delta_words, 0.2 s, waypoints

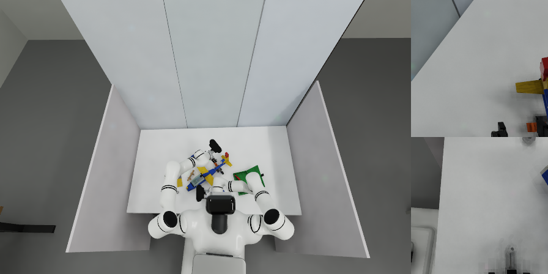R -16 1501 302, -17 98 0, 2 0 100, 36. L 26 1404 568, 21 91 35, 58 17 -80, 49. Camera 1522, -2 89 46, 100 2 0

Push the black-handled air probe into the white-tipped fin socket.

R right 1 up 9 away 2 open 23 L right 0 tipaway 0 open 1
